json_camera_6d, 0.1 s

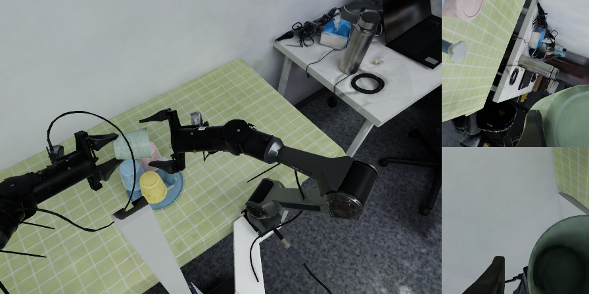R -171 -11 725, -95 5 31, 13 96 24, 100. L -254 3 707, 57 -43 70, -4 -87 -49, 58. Camera 878, 0 -58 -82
{"right": {"position": [-0.171, -0.011, 0.725], "rotation": [0.287, -0.273, 0.918, 0.130, 0.961, 0.245], "gripper": 0.100}, "left": {"position": [-0.254, 0.003, 0.707], "rotation": [-0.822, -0.255, 0.510, -0.038, -0.868, -0.495], "gripper": 0.058}}

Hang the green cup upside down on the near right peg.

{"right": {"position": [-0.170, -0.013, 0.725], "rotation": [0.291, -0.278, 0.915, 0.129, 0.959, 0.251], "gripper": 0.100}, "left": {"position": [-0.253, 0.003, 0.707], "rotation": [-0.822, -0.255, 0.510, -0.038, -0.868, -0.495], "gripper": 0.047}}
